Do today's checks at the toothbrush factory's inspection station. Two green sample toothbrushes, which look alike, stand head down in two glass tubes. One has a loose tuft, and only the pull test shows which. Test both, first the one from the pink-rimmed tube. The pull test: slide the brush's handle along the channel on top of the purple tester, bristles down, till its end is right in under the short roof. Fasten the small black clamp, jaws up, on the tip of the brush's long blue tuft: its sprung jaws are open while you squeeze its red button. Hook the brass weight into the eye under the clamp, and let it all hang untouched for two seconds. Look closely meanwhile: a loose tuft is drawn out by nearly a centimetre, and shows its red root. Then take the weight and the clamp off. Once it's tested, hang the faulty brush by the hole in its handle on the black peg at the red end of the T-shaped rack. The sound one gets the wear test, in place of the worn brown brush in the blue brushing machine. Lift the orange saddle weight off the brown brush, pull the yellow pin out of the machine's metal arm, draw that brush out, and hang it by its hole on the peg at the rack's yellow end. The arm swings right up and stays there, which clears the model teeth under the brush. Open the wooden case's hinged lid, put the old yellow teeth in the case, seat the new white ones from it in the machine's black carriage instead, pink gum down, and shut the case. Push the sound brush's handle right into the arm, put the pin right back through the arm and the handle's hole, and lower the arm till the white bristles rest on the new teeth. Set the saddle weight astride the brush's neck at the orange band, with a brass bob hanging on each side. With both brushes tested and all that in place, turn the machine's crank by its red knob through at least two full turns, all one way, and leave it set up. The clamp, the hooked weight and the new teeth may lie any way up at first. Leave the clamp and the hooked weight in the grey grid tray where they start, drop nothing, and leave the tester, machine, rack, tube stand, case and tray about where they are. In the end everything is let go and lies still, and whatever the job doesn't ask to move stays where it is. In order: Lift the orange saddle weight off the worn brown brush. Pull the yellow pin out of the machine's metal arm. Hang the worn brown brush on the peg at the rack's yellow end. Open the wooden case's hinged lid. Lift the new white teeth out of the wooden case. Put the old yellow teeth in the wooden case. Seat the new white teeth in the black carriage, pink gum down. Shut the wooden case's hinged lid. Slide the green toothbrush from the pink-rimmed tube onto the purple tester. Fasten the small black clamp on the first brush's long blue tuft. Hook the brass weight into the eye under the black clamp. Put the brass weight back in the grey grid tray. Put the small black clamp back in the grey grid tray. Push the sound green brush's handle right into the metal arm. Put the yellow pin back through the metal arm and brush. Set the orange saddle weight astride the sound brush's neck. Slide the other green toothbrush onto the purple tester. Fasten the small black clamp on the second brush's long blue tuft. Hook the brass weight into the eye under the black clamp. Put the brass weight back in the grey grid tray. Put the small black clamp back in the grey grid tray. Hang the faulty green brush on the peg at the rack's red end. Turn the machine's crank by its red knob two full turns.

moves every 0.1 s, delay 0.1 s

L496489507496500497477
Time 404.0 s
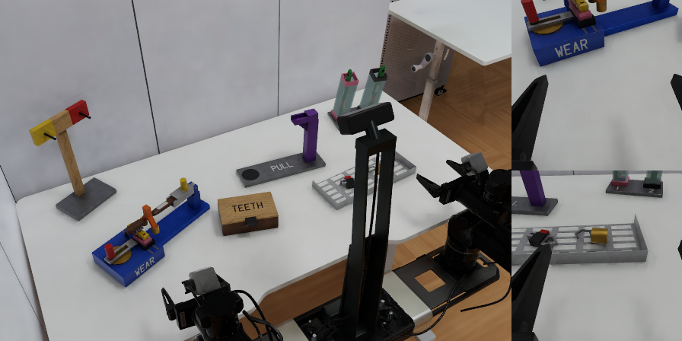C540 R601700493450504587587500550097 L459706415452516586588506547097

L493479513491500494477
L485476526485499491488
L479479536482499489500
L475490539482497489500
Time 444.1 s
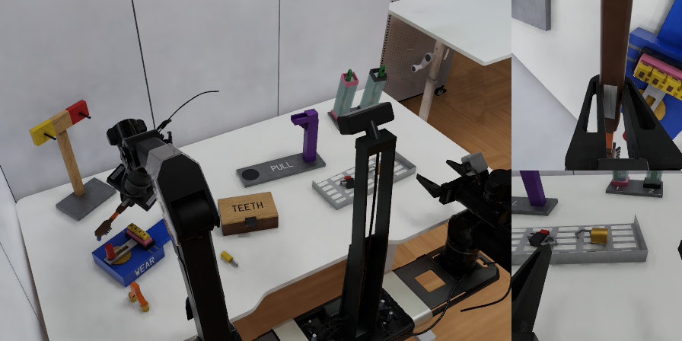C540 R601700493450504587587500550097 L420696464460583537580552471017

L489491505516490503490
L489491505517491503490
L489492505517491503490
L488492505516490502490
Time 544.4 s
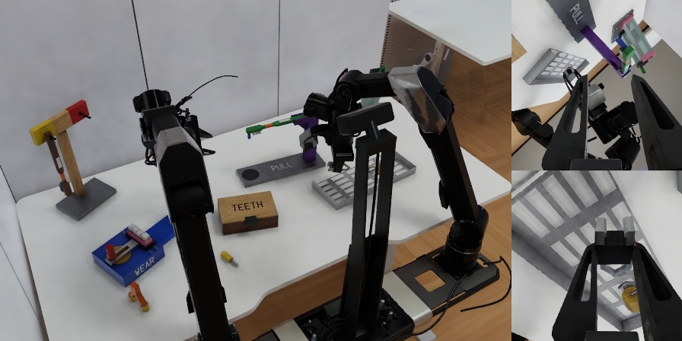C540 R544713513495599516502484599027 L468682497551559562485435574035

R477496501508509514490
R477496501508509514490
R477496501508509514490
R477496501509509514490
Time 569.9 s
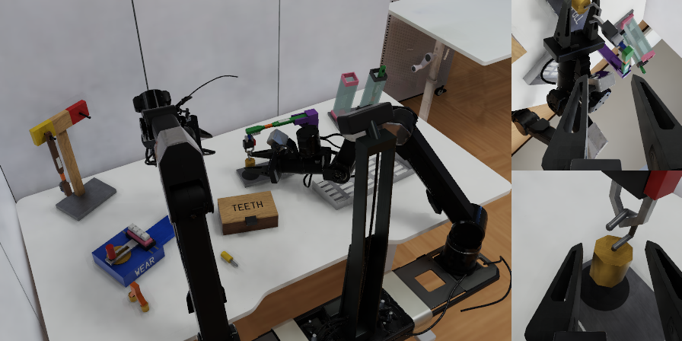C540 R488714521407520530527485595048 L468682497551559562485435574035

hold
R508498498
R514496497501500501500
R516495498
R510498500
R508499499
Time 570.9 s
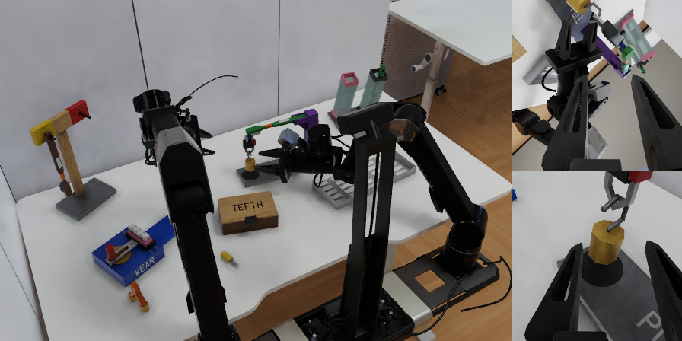C540 R495712519407519530528485595048 L468682497551559562485435574035

R508499498
R506499499
R504500500
R502500500
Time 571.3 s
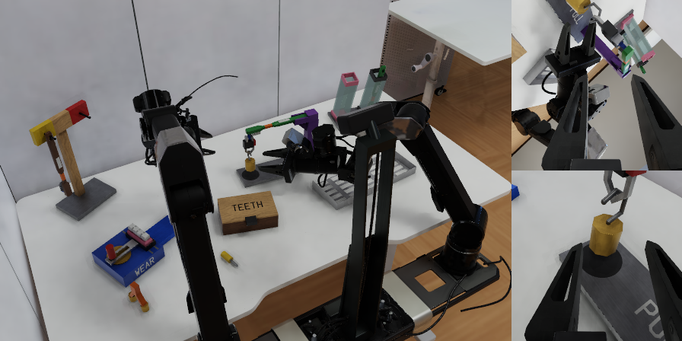C540 R497712518406518530528485595048 L468682497551559562485435574035

hold
hold
hold
hold
hold
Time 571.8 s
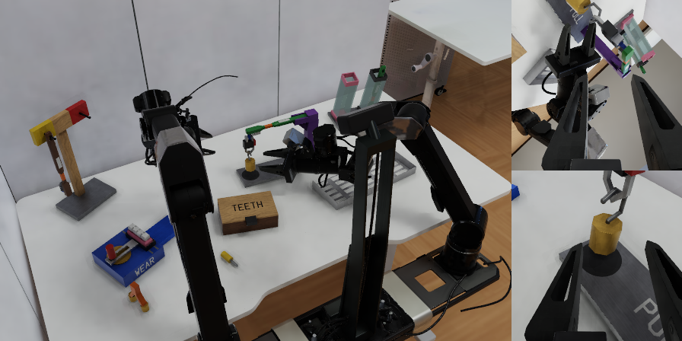C540 R498712518407518530528485595048 L468682497551559562485435574035

hold
hold
hold
hold
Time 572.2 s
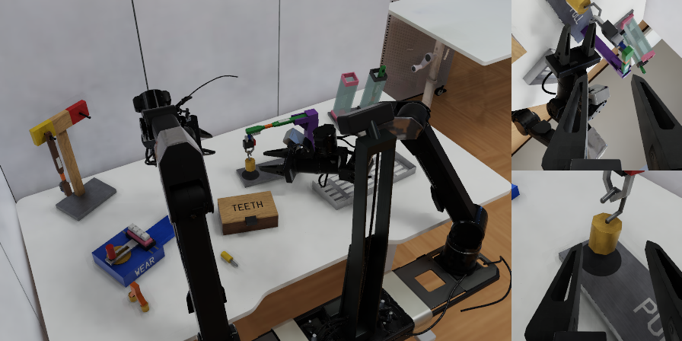C540 R498712518406518530528485595049 L468682497551559562485435574035

hold
hold
hold
hold
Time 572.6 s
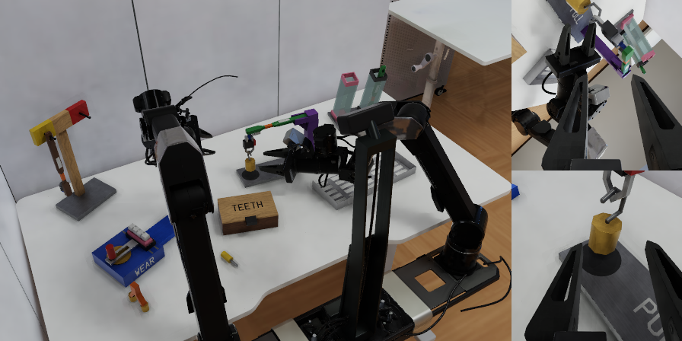C540 R498712518406518530528485595049 L468682497551559562485435574035

hold
hold
hold
hold
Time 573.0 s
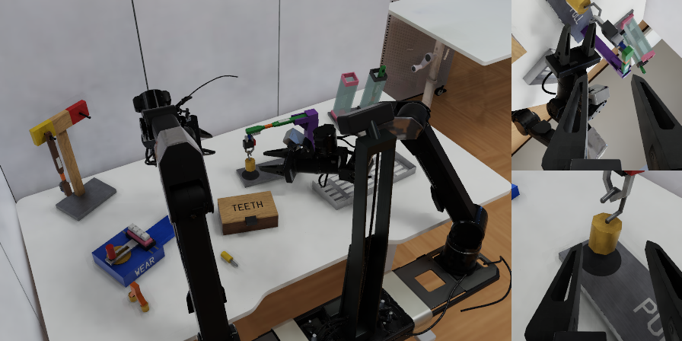C540 R498712518406518530528485595049 L468682497551559562485435574035

hold
hold
hold
hold
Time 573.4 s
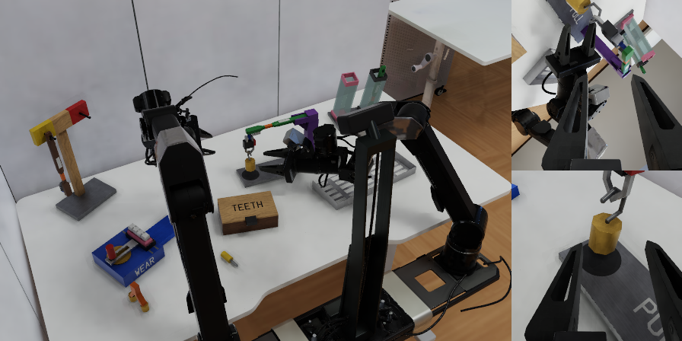C540 R498712518406518530528485595049 L468682497551559562485435574035

hold
hold
R494505499495504500500
R488510499490508500500
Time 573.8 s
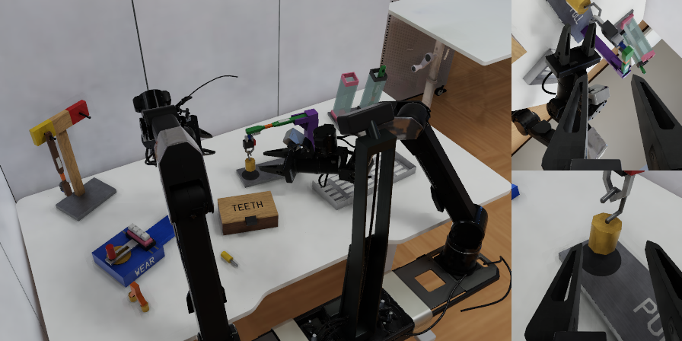C540 R498712519407519532530487594049 L468682497551559562485435574035

R485511496489508500500
R486511496490507499500
R491506497494504500500
R491502499498502500500
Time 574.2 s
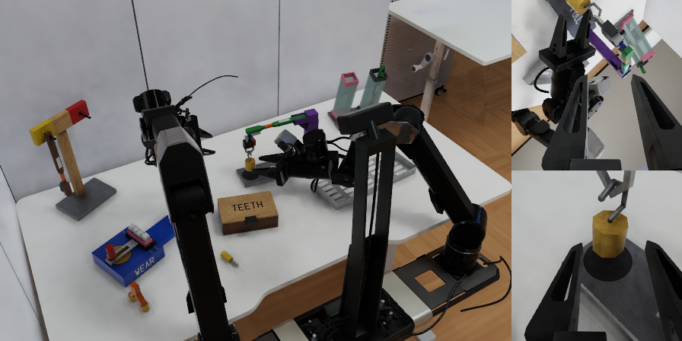C540 R493716518411523538539498592049 L468682497551559562485435574035

R491501501
R491501501498501500500
R492501501
R492501502
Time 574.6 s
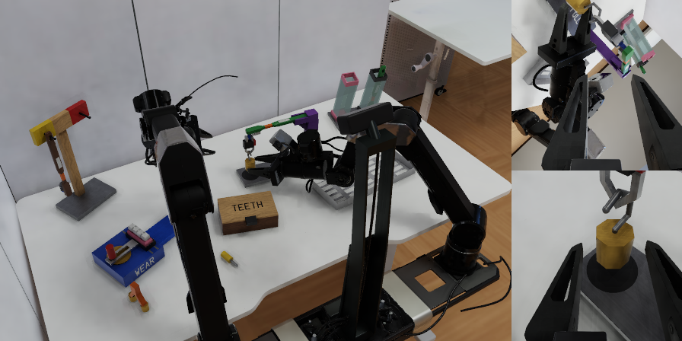C540 R490716519411524539540499591049 L468682497551559562485435574035

R491500502
R494501501
R497501500
R498501499
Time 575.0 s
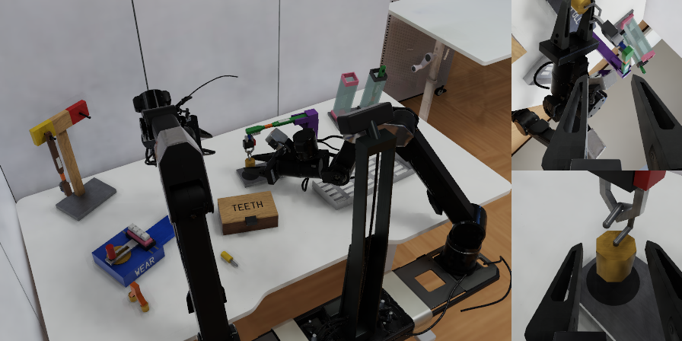C540 R488716520411524539540499591049 L468682497551559562485435574035

R499501499
hold
R499501499499500500471
R499501498499500500471
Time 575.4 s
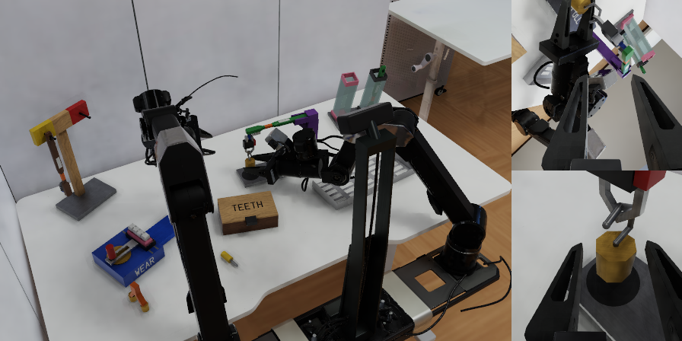C540 R488716520411524539541500591043 L468682497551559562485435574035

R499500499500500500483
R499500499500500500494
R500500500500500500494
R500500499500500500494
R500500500500500500504
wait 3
R500495500501505501500
R500491501503510502500
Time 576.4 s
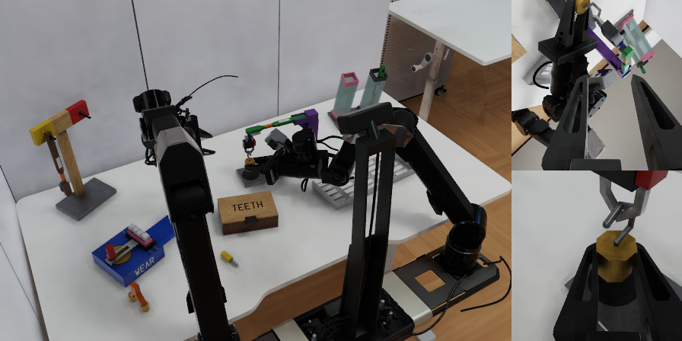C540 R488716521413524543544500590026 L468682497551559562485435574035

R499491500503511501500
R498492500503510502500
R498492499502506502490
R498493499
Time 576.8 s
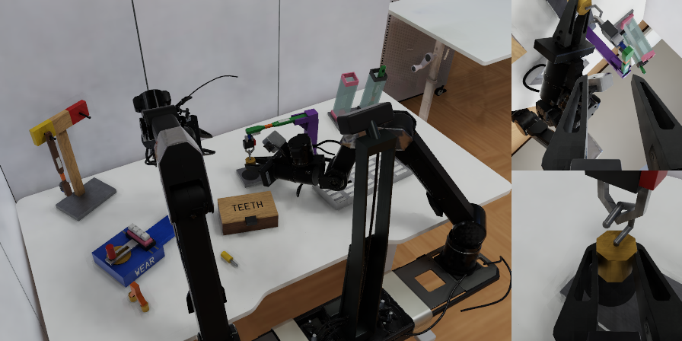C540 R488715520419523554555496583026 L468682497551559562485435574035

R499493501
R499493501
R499494501
R499493504502504502490
R499493507504508502490
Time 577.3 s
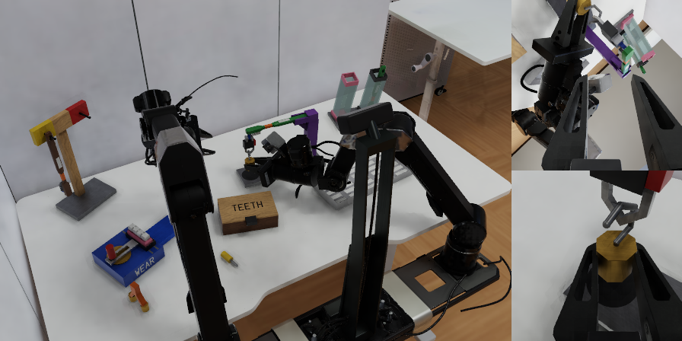C540 R488715521421522557558496582026 L468682497551559562485435574035

R498495506505507502490
R498498505504505501490
R499498507504503501490
R499496509504501501490
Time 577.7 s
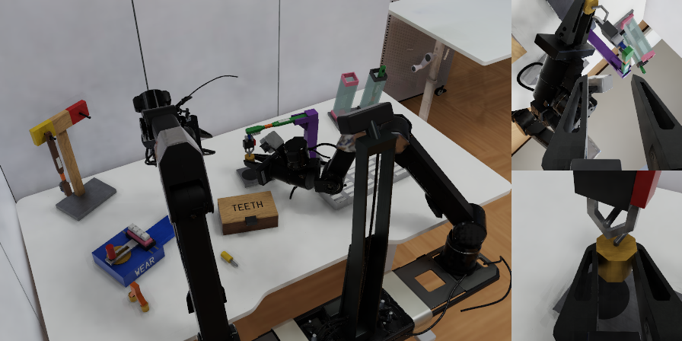C540 R488714523425518564564493577026 L468682497551559562485435574035

R500496509503501501490
R501498511
R500499510
R500500510
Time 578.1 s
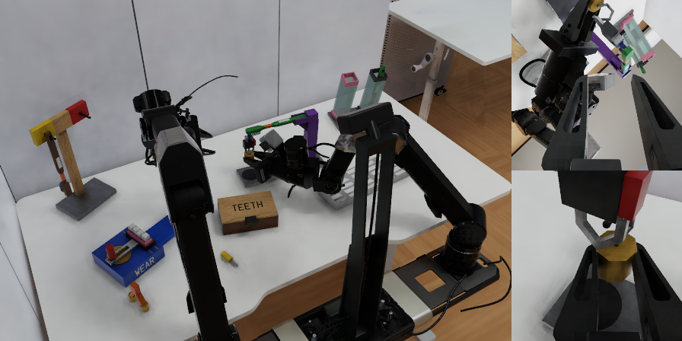C540 R488713526426516565565492576026 L468682497551559562485435574035

R500499508
R500499505
R500499503
R500499502
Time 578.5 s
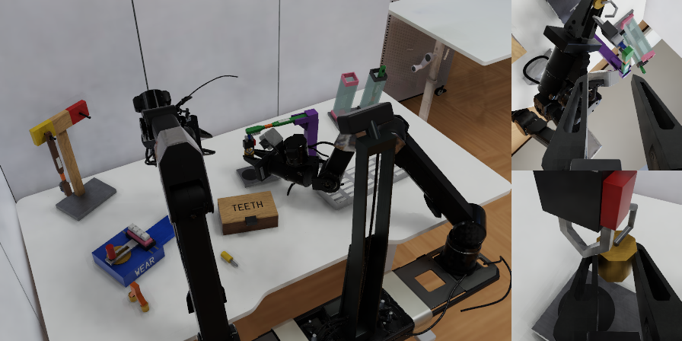C540 R488713528426516565565492576026 L468682497551559562485435574035

R500499502
R500499502
hold
hold
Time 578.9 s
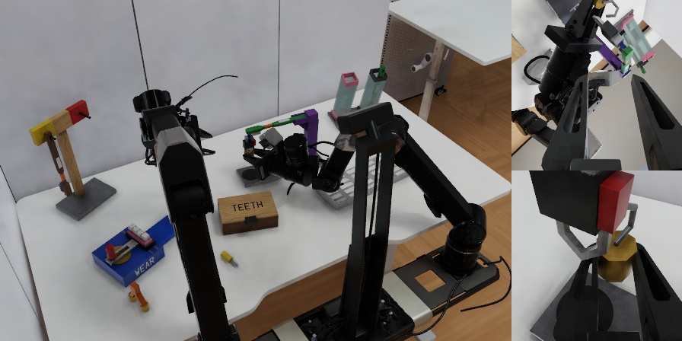C540 R488713528426516565565491576026 L468682497551559562485435574035

hold
R510503501500499499490
R520505501500499498490
R529504499497499492490
R531501494495497487490
R533494491494495485490
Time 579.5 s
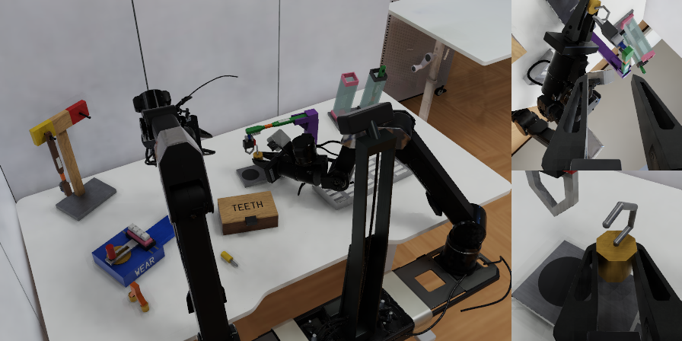C540 R497716527426527562561487578026 L468682497551559562485435574035

R534493490493495484490
R535493491493495484490
R534493491494495484490
R534494493494496484490
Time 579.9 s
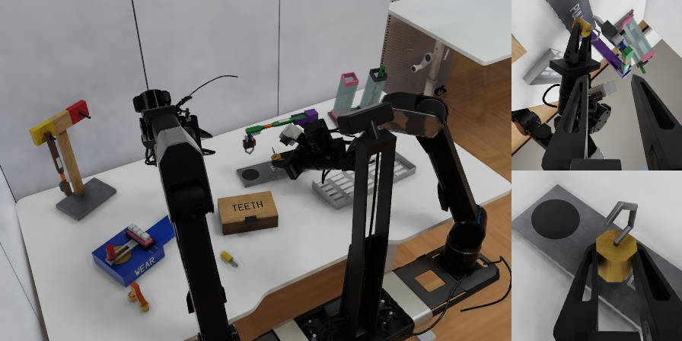C540 R510716523431550552550482585026 L468682497551559562485435574035

R534495493494495484490
R534495494494495484490
R534495495493496484490
R534496496493496484490
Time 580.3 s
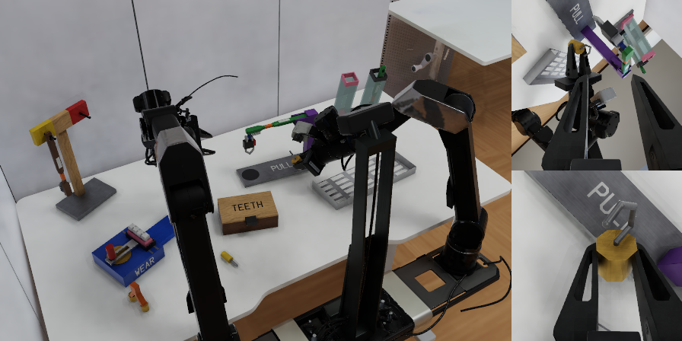C540 R524716520442571541538479590026 L468682497551559562485435574035

R534497497494495484490
R534498497494495483490
R534498498493496483490
R534499498493496483490
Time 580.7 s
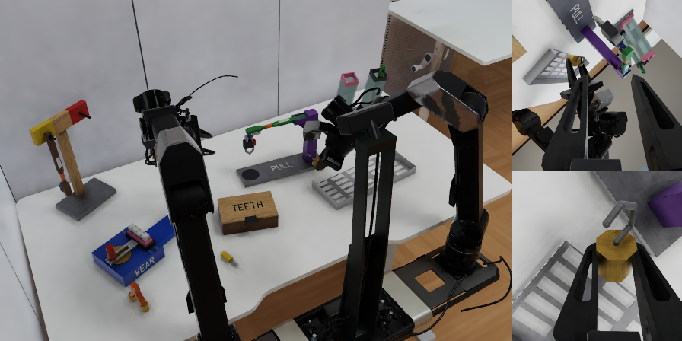C540 R538716518459586529525480595026 L468682497551559562485435574035

R535501498493496483490
R535501497493496483490
R535502498493496482490
R535502498493495482490
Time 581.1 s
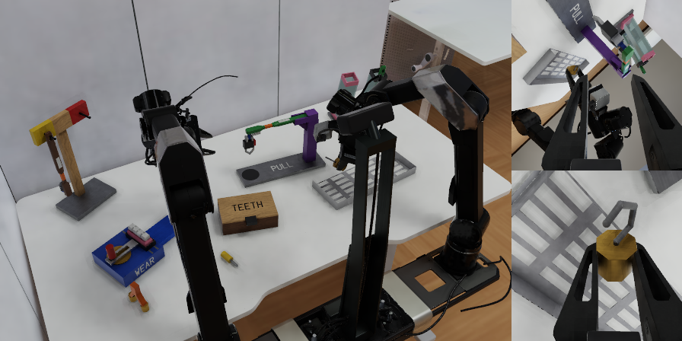C540 R551716516479596518514485598026 L468682497551559562485435574035

R535502498493495482490
R536502499493496482490
R537503501493496482490
R535505505493496483490
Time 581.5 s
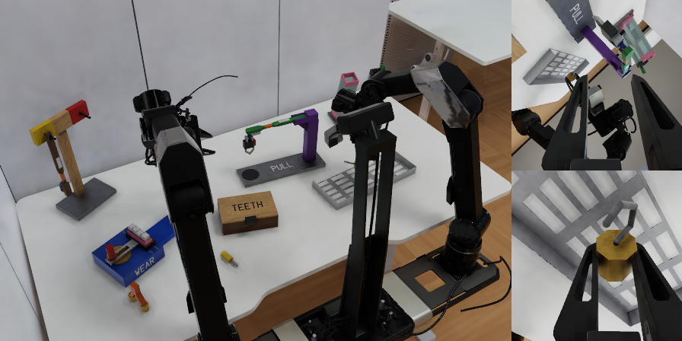C540 R565716516502600508503492600026 L468682497551559562485435574035

R531506508494497485490
R524506508495498488490
R517509505496499492490
R512512503497499494490
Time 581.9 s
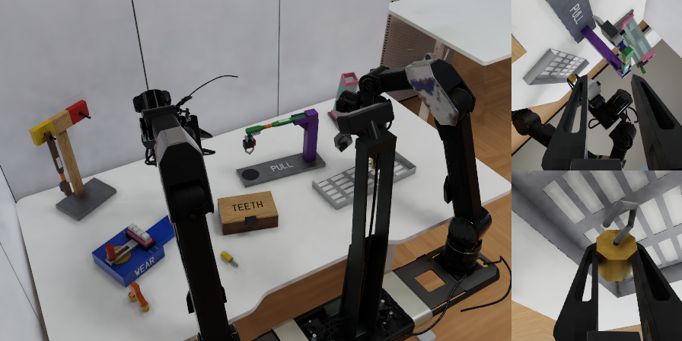C540 R574718519516599503498498600026 L468682497551559562485435574035

R511512502498499495490
R510511501498500495490
R507507500499500496490
R504506499
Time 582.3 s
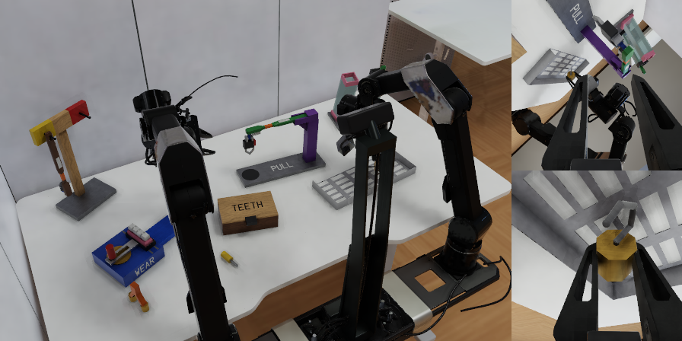C540 R577722520521598501497500600026 L468682497551559562485435574035

R503507498
R503508498
R503509498
R502508498
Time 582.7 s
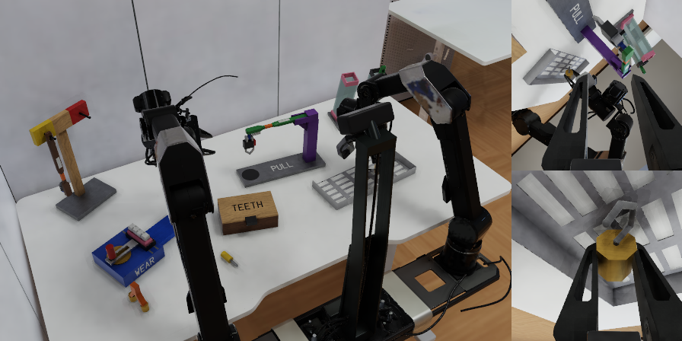C540 R577724520521598501497499600026 L468682497551559562485435574035

R502505498
R502502498
R503501498499500499518
R503501499499500499518
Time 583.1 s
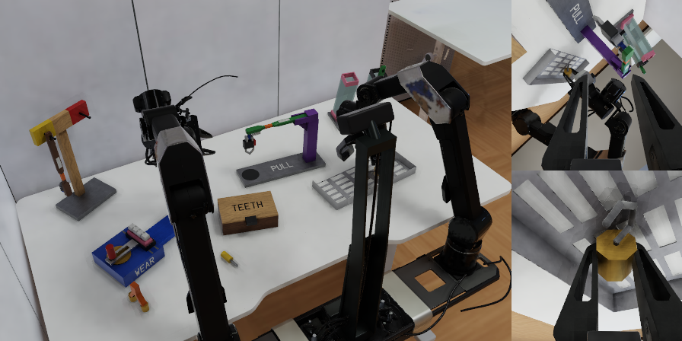C540 R577726520521598501497500600029 L468682497551559562485435574035

R502501498499500499512
R502501498
R501501498
R501501499
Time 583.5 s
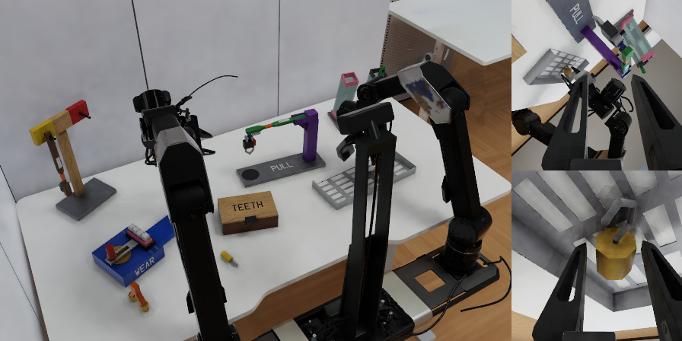C540 R578726520522598501497500600043 L468682497551559562485435574035

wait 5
R495484499501500501500
R490467499
R478466499505503507509
R470474499508506512509
R468484496509507514505
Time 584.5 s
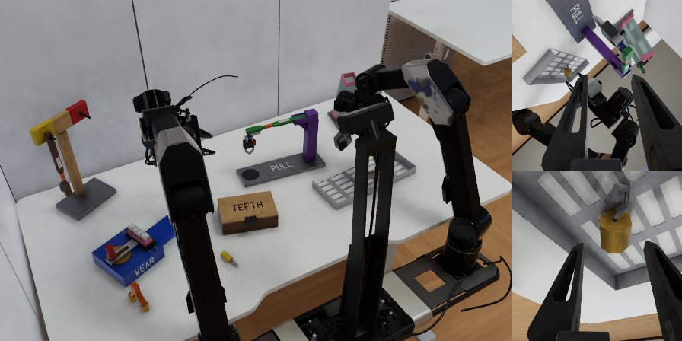C540 R572715519516599503502496600051 L468682497551559562485435574035

R468489495510508515500
R467490494510508516500
R468491493509508516500
R468492494510507515500
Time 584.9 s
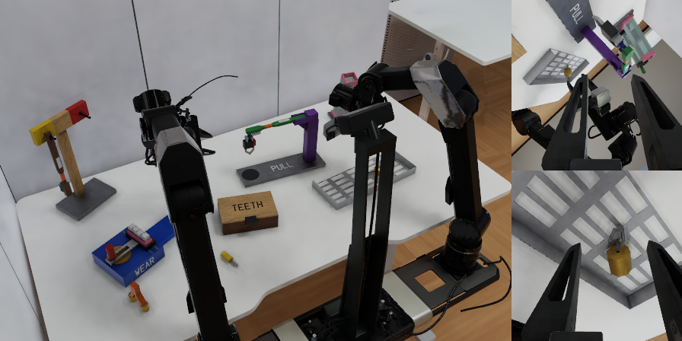C540 R561712517499599515516485598051 L468682497551559562485435574035

R468492495510507515500
R468491495510508515500
R469491495510508515500
R468492494510507515500
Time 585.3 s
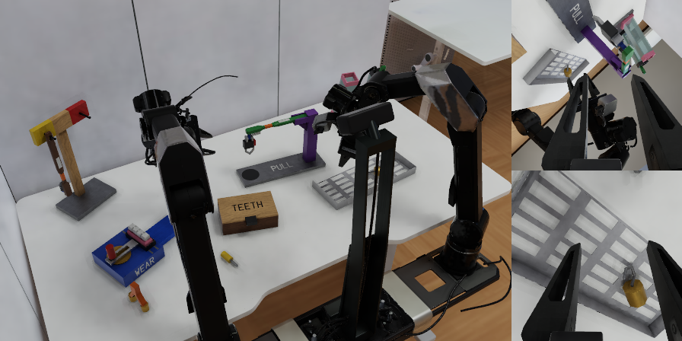C540 R547708516480593531535477591051 L468682497551559562485435574035

R468492494509507515500
R468494494509508514500
R468495495509508514500
R468495494509507514500
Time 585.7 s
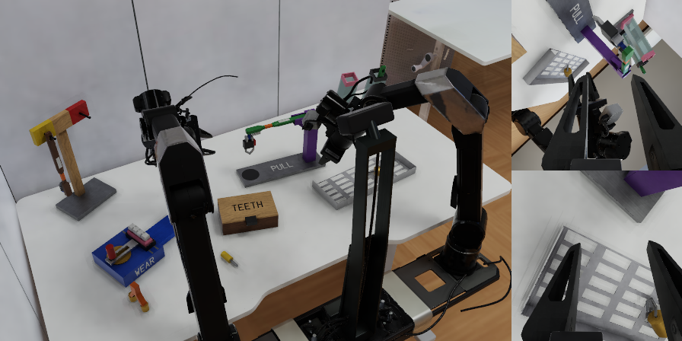C540 R535705515467582547551474582051 L468682497551559562485435574035

R469495495509508514500
R468495495509508514500
R468495495509507514500
R468496495509507515500
